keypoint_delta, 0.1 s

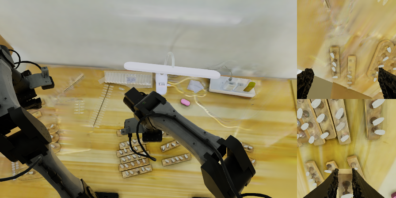R 25 778 188, 6 100 -7, -2 7 100, 21. L -422 745 322, 1 100 0, 46 0 -89, 93. Camera 854, 1 92 39, 100 -1 0

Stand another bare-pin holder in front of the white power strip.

R579496508485504531491498511 L500500500502500496498500504
